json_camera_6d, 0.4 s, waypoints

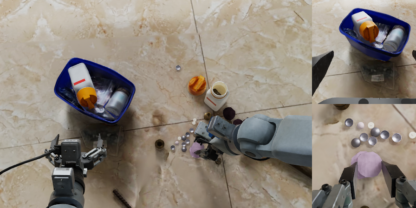R 124 127 1445, -39 17 90, 40 -85 34, 34. L -193 77 1255, -1 -60 80, 100 -1 0, 101. Camera 1436, 0 -29 -96
{"right": {"position": [0.124, 0.127, 1.445], "rotation": [-0.827, -0.496, -0.265, 0.402, -0.852, 0.336], "gripper": 0.034}, "left": {"position": [-0.193, 0.077, 1.255], "rotation": [-0.011, -0.801, -0.599, 1.000, -0.013, -0.002], "gripper": 0.101}}

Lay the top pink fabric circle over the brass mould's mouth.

{"right": {"position": [0.126, 0.125, 1.442], "rotation": [-0.828, -0.495, -0.263, 0.404, -0.852, 0.333], "gripper": 0.028}, "left": {"position": [-0.193, 0.077, 1.255], "rotation": [-0.011, -0.801, -0.599, 1.000, -0.013, -0.002], "gripper": 0.101}}
